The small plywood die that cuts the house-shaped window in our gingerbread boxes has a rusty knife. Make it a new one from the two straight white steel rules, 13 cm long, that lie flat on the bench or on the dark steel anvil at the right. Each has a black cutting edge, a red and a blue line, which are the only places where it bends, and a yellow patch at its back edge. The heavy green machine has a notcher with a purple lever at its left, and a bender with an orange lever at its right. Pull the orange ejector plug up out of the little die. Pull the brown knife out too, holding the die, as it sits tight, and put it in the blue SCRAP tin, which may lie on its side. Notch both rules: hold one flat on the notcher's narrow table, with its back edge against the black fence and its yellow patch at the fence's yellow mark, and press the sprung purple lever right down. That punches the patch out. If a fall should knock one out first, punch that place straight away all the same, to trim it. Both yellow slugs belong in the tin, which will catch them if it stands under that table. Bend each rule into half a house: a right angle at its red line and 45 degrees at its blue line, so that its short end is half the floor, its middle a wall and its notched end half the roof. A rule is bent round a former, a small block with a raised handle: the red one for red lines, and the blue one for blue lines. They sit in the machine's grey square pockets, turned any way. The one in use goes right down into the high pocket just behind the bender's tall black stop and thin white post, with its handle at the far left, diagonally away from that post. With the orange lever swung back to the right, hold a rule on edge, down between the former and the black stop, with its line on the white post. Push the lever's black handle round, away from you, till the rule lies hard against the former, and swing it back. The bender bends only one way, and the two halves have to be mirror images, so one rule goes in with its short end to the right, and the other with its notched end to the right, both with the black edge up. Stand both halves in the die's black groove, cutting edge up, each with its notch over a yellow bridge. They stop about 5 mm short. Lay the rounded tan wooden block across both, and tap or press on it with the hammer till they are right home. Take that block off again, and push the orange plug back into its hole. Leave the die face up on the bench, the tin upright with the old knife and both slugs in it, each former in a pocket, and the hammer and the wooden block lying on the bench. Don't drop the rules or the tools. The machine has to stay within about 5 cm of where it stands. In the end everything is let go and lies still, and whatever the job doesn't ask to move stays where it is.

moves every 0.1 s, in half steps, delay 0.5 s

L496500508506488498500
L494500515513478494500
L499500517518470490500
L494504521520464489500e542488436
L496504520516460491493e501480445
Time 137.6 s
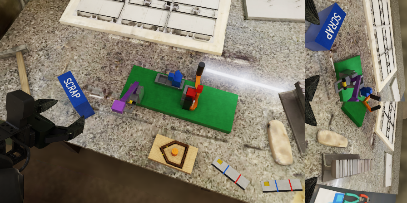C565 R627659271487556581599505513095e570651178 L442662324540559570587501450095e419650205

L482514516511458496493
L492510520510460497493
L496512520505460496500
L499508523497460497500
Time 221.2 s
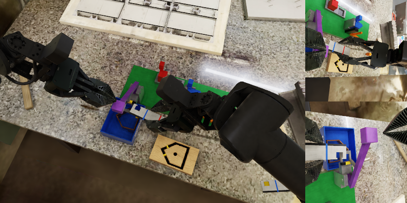C565 R498667317439573529544501590036e589622240 L474643318573567489485500401000e377585257

R557488488501538535490 L524486490492480488508
R545486490502540537490 L534482483486470483513
R538488488502540537490 L545478477482462478507
R525480488501534535490 L546482472480458477510
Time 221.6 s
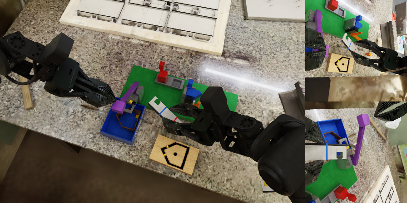C565 R510661317433555550565512575036e595634218 L474643318573567489485500401000e377584257

R523472493502530531490 L545486471477458476507
R503462501503528528490 L548496472477458476505
R484460503503528528490 L548506472477458476500
R472462503502522527490 L546518468477458476506
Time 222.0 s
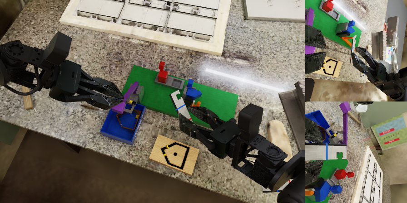C565 R522655317439537570579527555036e594641197 L481639316582557498502494400010e375583253

R472468503504520524490 L544526469477458476505
R479482500502510514490 L546538468477458474508
R484494495500502506490 L550544465474458473506
R495498497 L548550461473462475500
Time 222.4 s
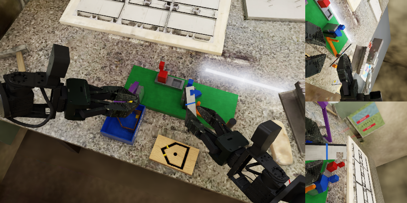C565 R526649317450524583583542537036e585647185 L492635313589542518530476408018e373580248

R495498497e515496501 L547548464475464476500
R495498497e518494503 L539542471481470479500
R495500497 L529538474484478484500
R496498499 L513526487489488493500
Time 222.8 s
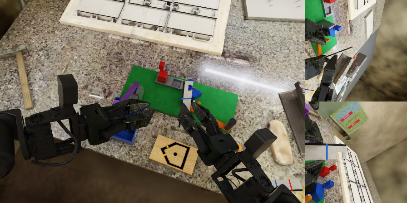C565 R522645318458517589581551529036e575650181 L501638310586530542551458425025e373585249

R496498499 L504514492496496499500e504520492
R497496499 L496506501e497506490
R496496499 L497506499
R496496499 L498504501
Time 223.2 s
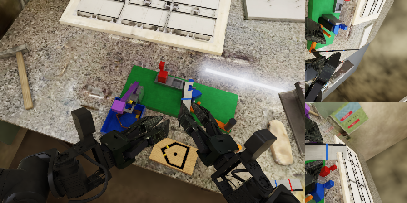C565 R522645318458517589581551528036e576650181 L509644305578523559559440445027e379601256

R496496499 L498504501
R496496499 L498504501
R496496499 L498504501
R497498499 L498504501
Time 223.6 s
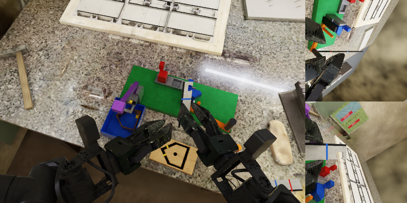C565 R522645318458517589581551528036e577650181 L511646304576523561559438449027e381606257

L498504501
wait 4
L516510505499502498493
L533518510499502498493
L542520514500502500493
L545516515
L526506510
L510500505
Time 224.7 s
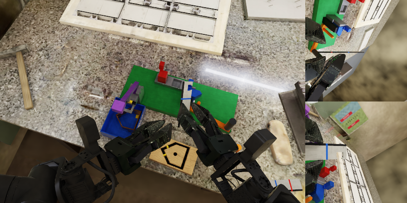C565 R522644318458517589581552529036e577650181 L511647304576523561559437449027e382607257

L499498504502500499480
L501498502502500499480
L501498502502500499487
hold
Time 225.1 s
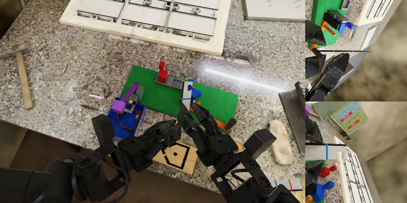C565 R522644318458517589581552529036e577650181 L518651306577523560559437449020e387613260

hold
hold
hold
hold
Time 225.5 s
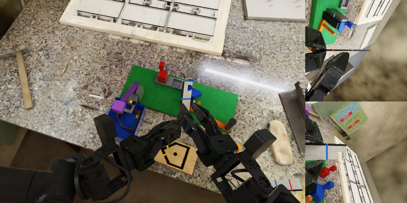C565 R522644318458517589581552529036e577650181 L519651306577523560559437449004e388614261

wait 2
R500500500500498500518
R500500500500498500518
R500498500500500500516
R503502501500502500507 L501496497
L501496497
R502504499 L501496497
R503506501 L501496497
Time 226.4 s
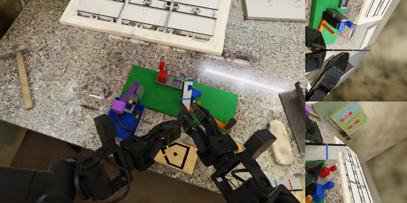C565 R521644318457516589580552529041e577650181 L519652306577523560559438449004e388614261

R503504501 L501496497
R503504501 L502496499
R503504501
R514500479
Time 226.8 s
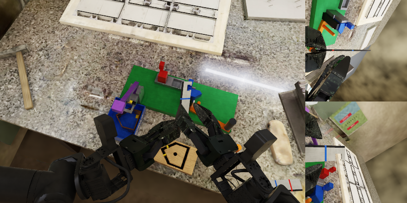C565 R521644318457516589580552529052e577649180 L519652306577523560559438449004e388614261

R525496454
R533502453496498495500
R535510465495498491500
R550524486493494479500 L503494503502510508497
R558540496490488470500 L504488507505520515497
R583548509489484459500 L504476524513530521497
R594552511485482454500 L509474533515536527497
R604554515486482450500 L506482544518538530497
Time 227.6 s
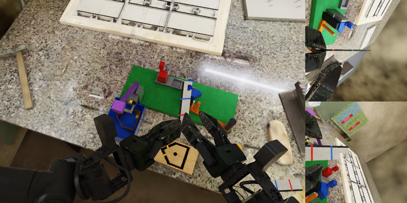C565 R525643311456517588580552530052e581646175 L519651306577523560559437449004e388613261

R602550517488482449500 L505488549520538529497
R597550515486482452500 L502498546519538532497
R591548515485482454500 L507498540516540530497
R576536513490486463500 L509498539516540530497
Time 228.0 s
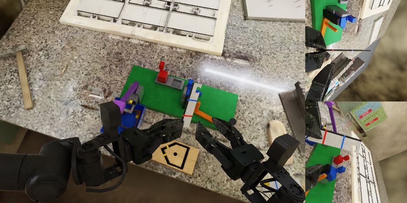C565 R536652309453534581586537535052e594640178 L521651306583531546555446437004e386606263

R559524512493490471500 L507502542518540530497
R531514505495496485500 L509502541516540530497e563490557
R514500504 L509506541516540530497e572490559
R505500503 L513504540516540529497
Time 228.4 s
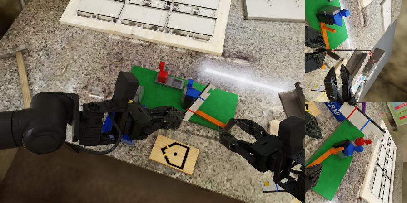C565 R554664310457557570589512545052e608629188 L522652312585546525543465417004e388598270

R504500501 L510510539514540531497
R504500501 L510514537515540533497
R504500501 L510516537514540531497
R504500501 L509516533512538532497
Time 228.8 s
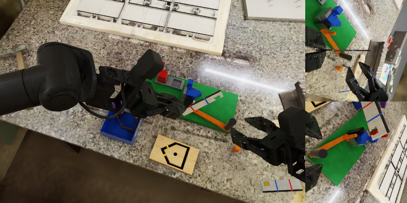C565 R563668312463567565587500550052e613623194 L523654317577564505520483404004e399595281

R504500501 L506516532512536530497
R504500501 L506512525509528522497
L501512523507520516497
L498508513505510509497
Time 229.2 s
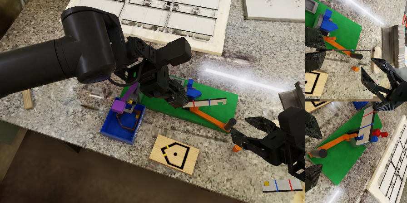C565 R563668312463567565587500550052e614623194 L525656324560579491492495400004e415590291

L498504507
L497502503e500510500
L499502503
hold
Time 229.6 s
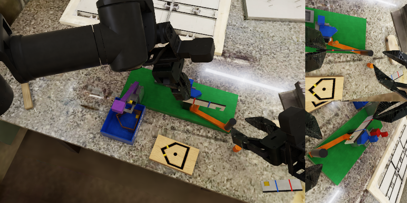C565 R563668312463567565587500550052e614623194 L526659329542589485470498405004e429583296

hold
hold
hold
R496520508500500500490
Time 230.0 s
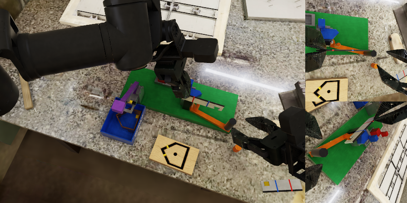C565 R564668312463567565587500549052e614623194 L526659330540591486467500406004e431583297

R493538517500500500490
R483550518498498501490
R483548518501498502495
R487526511
R491512499
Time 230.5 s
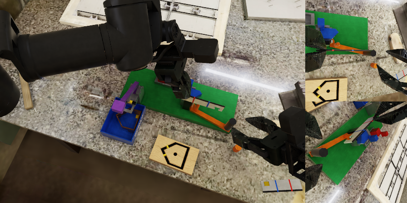C565 R564669312464567565587500549051e613623195 L526659330540591485467499406004e431583297

R493504498498500501460
R493504498498500501460
R494500500500498500469
R496500499500498500479
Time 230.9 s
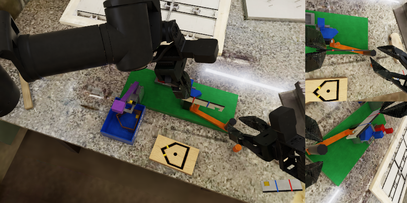C565 R563677316464566565587499549041e611626197 L526660330540591485467499406004e431583297

R496500499500498500479
R496500499500500500479
R496500499
R496500499
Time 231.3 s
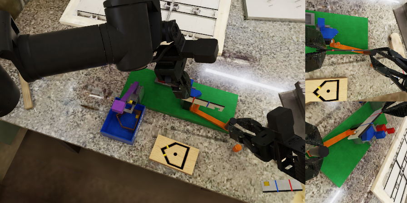C565 R563678316464567565587500549022e611626197 L526660330540591485467499406004e431583297

R496500499
R496500499
R496500499
R496500499
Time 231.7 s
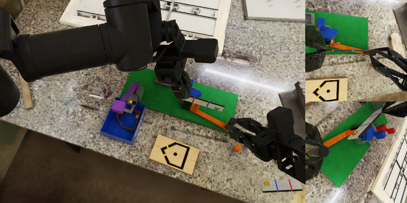C565 R563678316464567565587500549022e611626197 L526660330540591485467499406004e431583297

R496500499
R496500499
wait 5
L530508507
L559516512
L570524509
L561526507
L533534506
L513542502
L501530502
